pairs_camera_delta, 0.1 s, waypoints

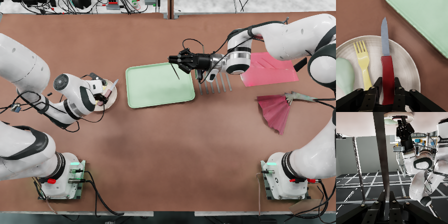R 17 -238 909, -99 -4 -14, 1 93 -36, 11. L -352 -76 1107, 17 10 98, 82 54 -20, 27. Camera 1028, -1 -36 -93

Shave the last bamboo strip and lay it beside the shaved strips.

R: position x=+0 y=+0 z=+0 rotation rx=+0.4 ry=+0.2 rz=+0.0 grip=-11 | L: position x=+0 y=+1 z=+2 rotation rx=-0.6 ry=+0.1 rz=-0.5 grip=+11
